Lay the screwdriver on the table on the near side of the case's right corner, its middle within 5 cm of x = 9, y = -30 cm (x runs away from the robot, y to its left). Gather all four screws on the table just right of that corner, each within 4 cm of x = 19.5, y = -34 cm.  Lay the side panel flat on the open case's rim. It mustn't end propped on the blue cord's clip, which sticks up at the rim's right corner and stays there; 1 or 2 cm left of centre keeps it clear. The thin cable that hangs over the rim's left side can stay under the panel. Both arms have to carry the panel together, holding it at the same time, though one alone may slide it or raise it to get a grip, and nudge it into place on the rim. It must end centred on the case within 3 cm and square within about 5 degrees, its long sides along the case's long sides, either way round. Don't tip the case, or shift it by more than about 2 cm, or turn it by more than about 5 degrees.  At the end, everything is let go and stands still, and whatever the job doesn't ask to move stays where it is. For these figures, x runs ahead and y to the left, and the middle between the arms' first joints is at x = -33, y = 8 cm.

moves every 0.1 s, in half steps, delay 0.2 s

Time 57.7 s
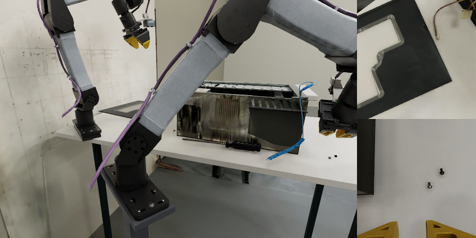C518 R595546376526578557591501458016 L460494490539588527555501416093

R434454481479506481500
R431460487478504483500
R432460501479500481500
R430462513480496480500
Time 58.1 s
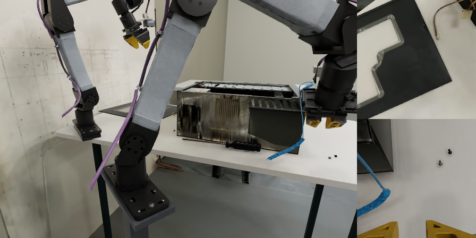C518 R582542373529582549590494456016 L460494490539588527555501416093

R430466516482494481500
R432472520482494481500
R432474523485492481500
R433478524486492482500
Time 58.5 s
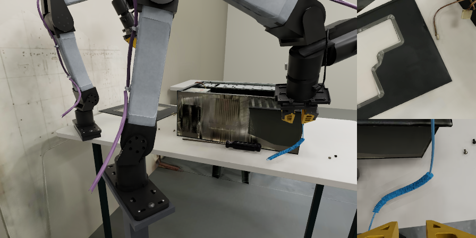C518 R568540377529586543591489460016 L460494490539588527555501416093

R432480525488490484500
R434482527488490484500
R434486527489490485500
R432490528489490485500
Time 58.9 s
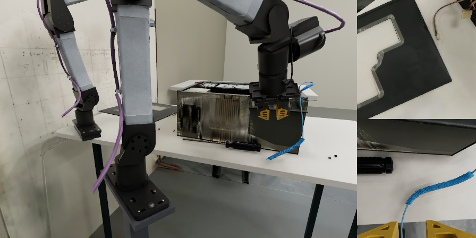C518 R557539381528587540593484468016 L460494490539588527555501416093

R431492527491492486500
R432492525491494486500
R432494525493494486505
R432496525495494488505
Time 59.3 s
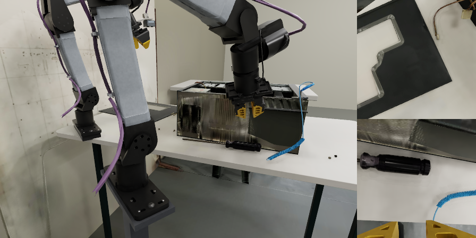C518 R544540387526589537596480479016 L460494490539588527555501416093

R432500525494494489500
R434500527495494490500
R434502527498494490500
R433504524497494492500
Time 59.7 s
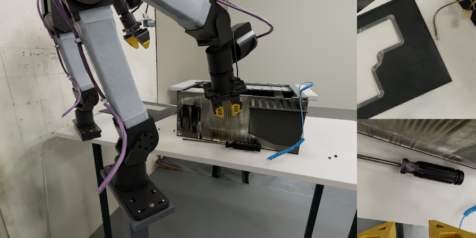C518 R531541393525590536597477490020 L460494490539588527555501416093

R432504525499492492500
R432504528501492493500
R432506525502492494500
R434506527502492494500
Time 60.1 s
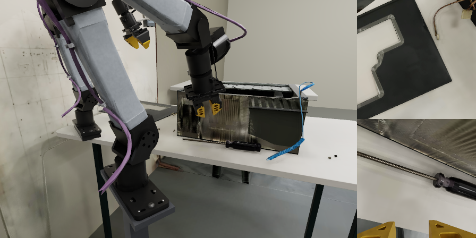C518 R518543400522590537597476502020 L460494490539588527555501416093

R435506528504492496500
R438506531505492494500
R438506531507492495500
R440502535510492495500
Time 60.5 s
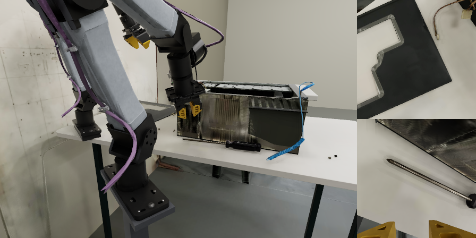C518 R504546405516591537596477515020 L460494490539588527555501416093

R442500539511492494500
R443500546514494493500
R444504552514496493500
R450508554511498494500
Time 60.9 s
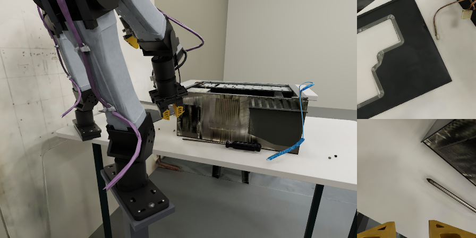C518 R491548409510592538594478527020 L460494490539588527555501416093

R460508566512504492500
R471504581516508490500
R479494593521512489500
R491486610522512490500
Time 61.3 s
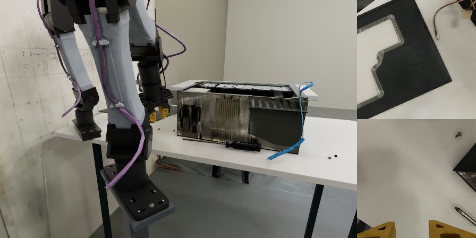C518 R479553416508593536591478536020 L460494490539588527555501416093

R503484620521510492500
R509488617517508493500
R511484587515506495500
R512488572508500499500
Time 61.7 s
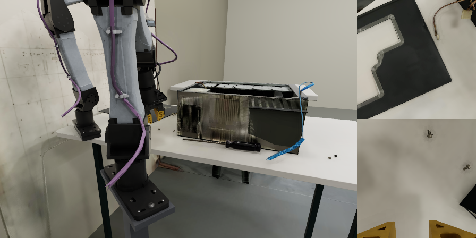C518 R476556427510593536590476536020 L460494490539588527555501416093

R514492560503494503500
R514500560498490506500
R513504543493488507500
R510504528491486510500
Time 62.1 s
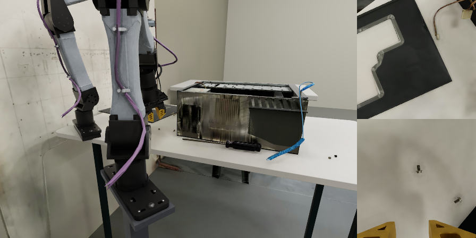C518 R477559438509593535590477538020 L460494490539588527555501416093

R507502519491484513500
R507502517491484513500
R507502514491484513500
R505504512488480519500
